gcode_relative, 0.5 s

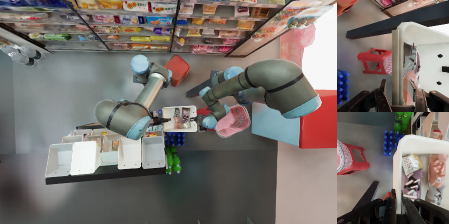R -312 -140 -156, 0 6 -100, -15 99 6, 7. L -348 75 -237, 13 -81 -57, 8 -56 82, 48. Camera -249 152 940, -3 -6 -100, 10 -99 6

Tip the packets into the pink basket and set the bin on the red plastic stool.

T1 G91 G1 X-1.3 Y-13.6 Z-3.1 A0.0 B0.0 C0.2 S0.1
T2 G91 G1 X-6.2 Y38.9 Z27.3 A0.0 B0.0 C0.0 S48.5
